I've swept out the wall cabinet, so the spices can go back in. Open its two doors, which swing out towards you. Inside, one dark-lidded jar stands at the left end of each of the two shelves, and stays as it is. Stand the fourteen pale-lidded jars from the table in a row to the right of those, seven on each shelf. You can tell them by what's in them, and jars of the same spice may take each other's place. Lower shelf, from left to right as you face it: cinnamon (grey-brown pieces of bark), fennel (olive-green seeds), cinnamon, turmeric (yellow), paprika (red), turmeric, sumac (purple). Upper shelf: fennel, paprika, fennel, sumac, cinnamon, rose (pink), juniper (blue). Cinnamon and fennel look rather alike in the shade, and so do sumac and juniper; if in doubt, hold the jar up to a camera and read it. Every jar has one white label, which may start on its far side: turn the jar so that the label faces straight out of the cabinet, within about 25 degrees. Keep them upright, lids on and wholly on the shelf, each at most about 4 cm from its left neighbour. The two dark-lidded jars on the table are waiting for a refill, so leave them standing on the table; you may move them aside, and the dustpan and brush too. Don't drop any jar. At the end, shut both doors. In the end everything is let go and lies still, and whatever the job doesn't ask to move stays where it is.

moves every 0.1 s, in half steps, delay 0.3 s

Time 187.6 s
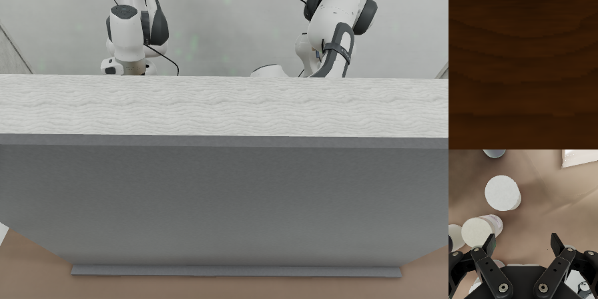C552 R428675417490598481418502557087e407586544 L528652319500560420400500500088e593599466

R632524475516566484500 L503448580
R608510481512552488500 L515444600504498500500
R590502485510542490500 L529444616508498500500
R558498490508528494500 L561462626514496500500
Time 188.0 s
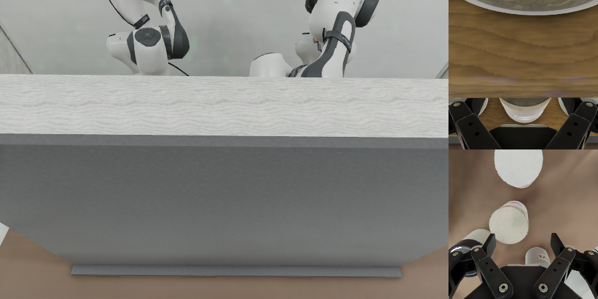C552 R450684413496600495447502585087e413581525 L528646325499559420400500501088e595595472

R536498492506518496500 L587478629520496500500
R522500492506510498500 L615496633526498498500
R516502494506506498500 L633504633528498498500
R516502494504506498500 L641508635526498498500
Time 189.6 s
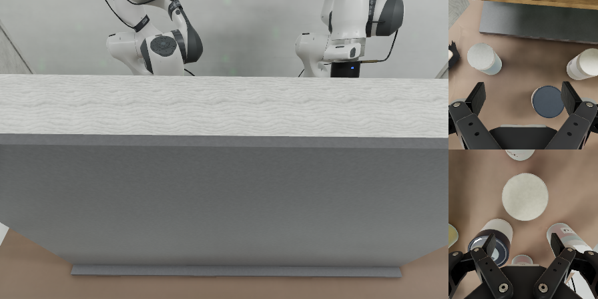C552 R463685411500600500468500595087e416581514 L592644389507584447401502490088e621586538

R496498504 L601528621504518506500
R496498504 L587524603500518504500
R496498504 L573520589496518504500
R496498504 L542508560494514502500
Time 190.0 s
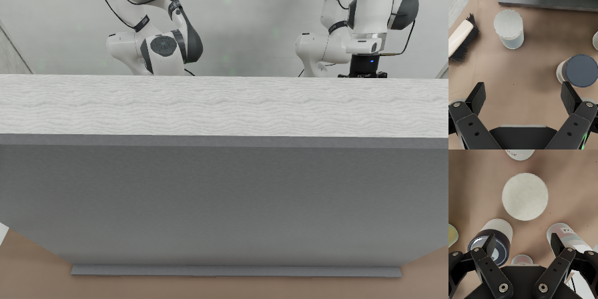C552 R463685411500600500468500595087e416581514 L613651408505589455400502493088e628595556

R496498504 L520498534494512500500
R496498504 L504490516494508498500
R496500504 L500486506496508496500
R498502504 L502484502496508496500
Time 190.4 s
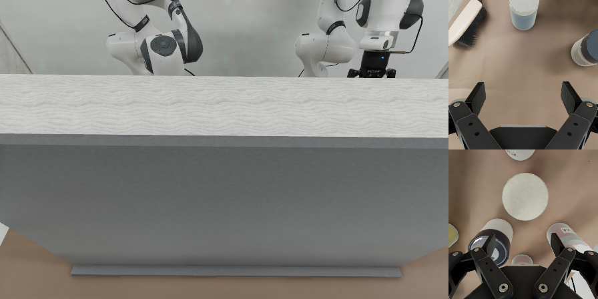C552 R463685411500600500468500595087e416581515 L622655418500589455400499497088e631603567

R498502502 L502482502496508496500
L502482502496506496500
L502484502
L502486502
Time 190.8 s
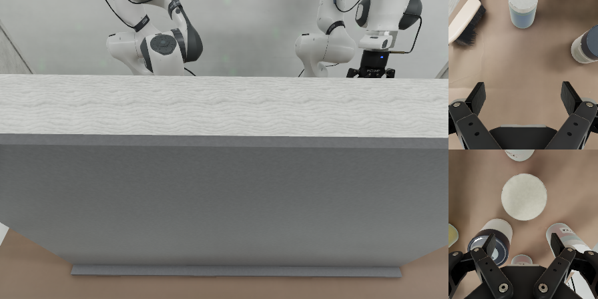C552 R463684411500600500468500595087e416580515 L622655419499589455400499499088e631605569

L502492502
hold
hold
L496502500
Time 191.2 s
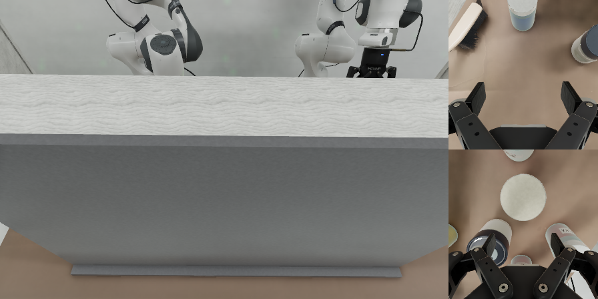C552 R463685411500600500468500595087e416580515 L622653419500588453400501501088e631606569

L496502500
L496502500
L496502500
hold
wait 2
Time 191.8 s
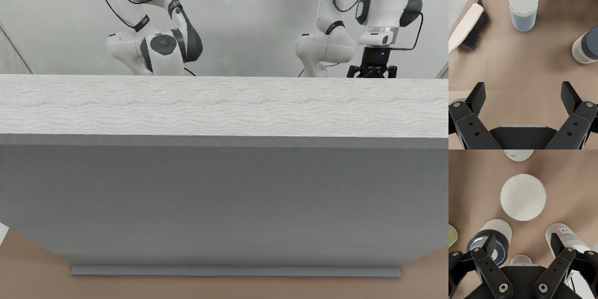C552 R463685411500600500468500595087e416580515 L622653420500588453400501501088e631606570

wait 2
R496522496
R490544494
R484566492
R476580490
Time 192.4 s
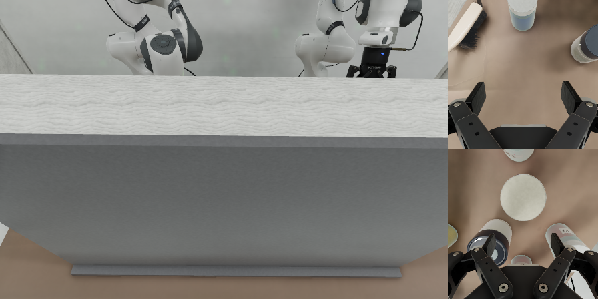C552 R463685411500600500468500595087e416580515 L622653420500588453400500501088e631606570

R466572482
R456562478
R452546474
R452534474502494502500
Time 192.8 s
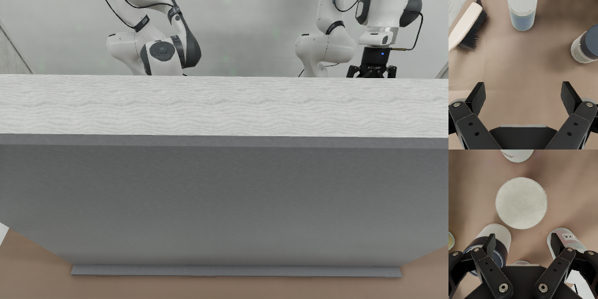C552 R461692411501600499469501595087e416581514 L622653420500588453400500501088e631606570

R456528476502494502500
R460526476502494502500
R472522480500494504500
R482520484500494504500
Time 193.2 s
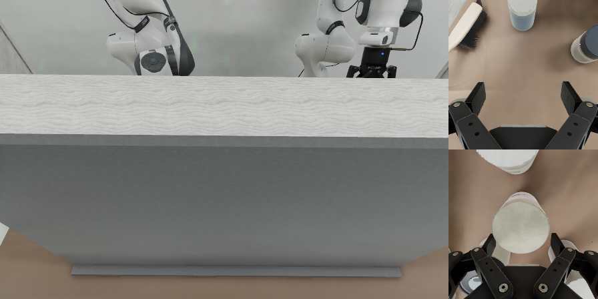C552 R454697409501600500470501595087e416581511 L622653420500588453400500501088e631606570

R490518488500494504500
R492516490500494504500
R492514490502494504500
R492514490502494504500
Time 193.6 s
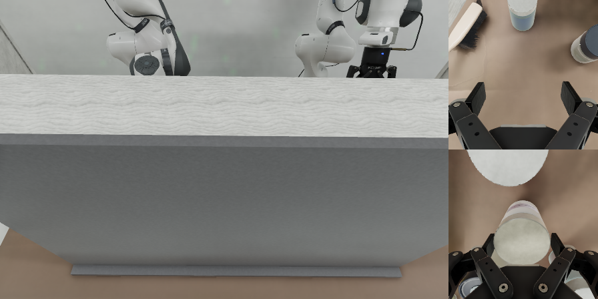C552 R451698408502600500470501595087e415581510 L622653420500588453400500501088e631606570

R492512490502494504500
R494508490
R496504490
R500498492
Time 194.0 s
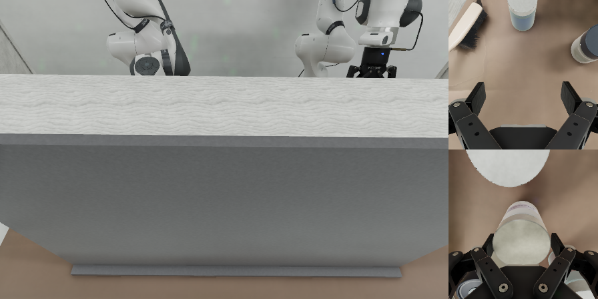C552 R451700408501600500469500595087e415581509 L622653420500588453400500501088e631606570

R502494492
R502494496
R500496500
R498498504
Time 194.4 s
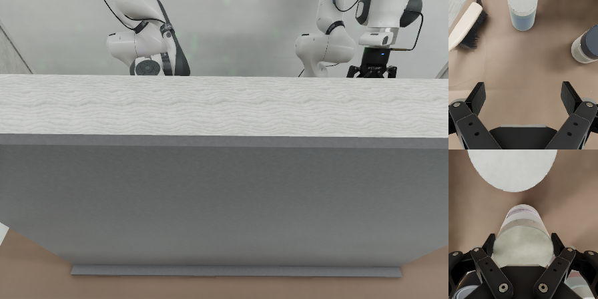C552 R450701406500600500467500594087e415581507 L622653419500588453400500501088e631606569

R498500506
R498500506
R498500506
R498500504
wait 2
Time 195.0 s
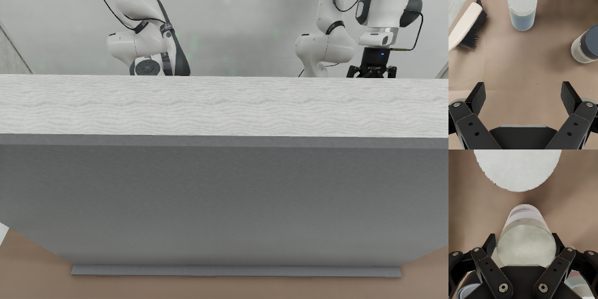C552 R450700406500600500467500594087e415581507 L622653419500588453400500501088e631606569

hold
hold
R500498500498500500460
R500498500498500500460
R500498500498500500460
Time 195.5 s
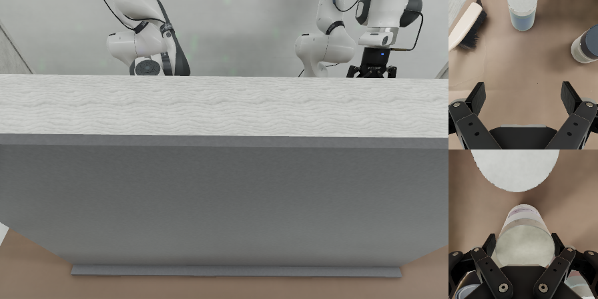C552 R450701406500600501467499594087e415581507 L622653419500588453400500501088e631606569

R500498500498500500460
R500498500498500500460
R500498500498500500460
hold
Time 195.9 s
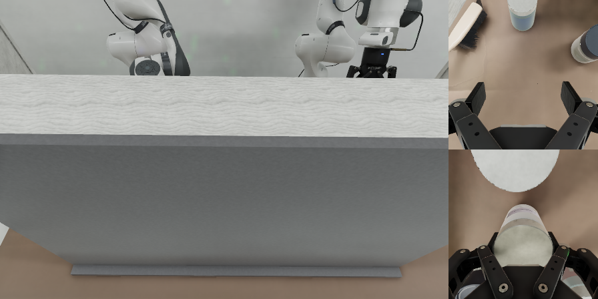C552 R450701406500600501467499594076e415581507 L622653419500588453400500501088e631606569

hold
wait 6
R500474502
R500448502
R500436500500492500490
